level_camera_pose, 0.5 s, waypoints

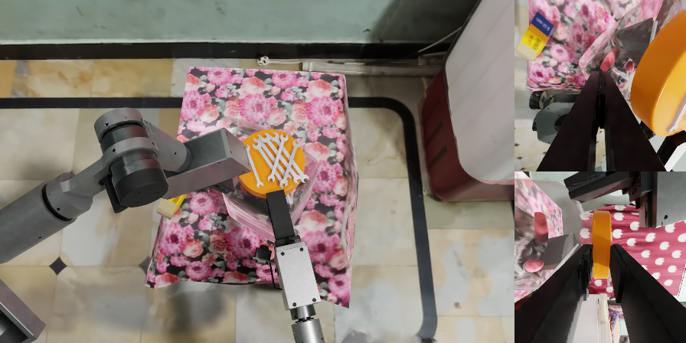R 12 685 173, -21 1 98, 0 -100 1, 19. L -72 713 214, 29 95 8, 93 -30 22, 0. Camera 917, -3 95 31, 100 3 0
R503671293479501598500400501019 L482678303529595508593470522000

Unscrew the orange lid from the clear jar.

R510671296443500582500400500000 L482678303527596507593472522000
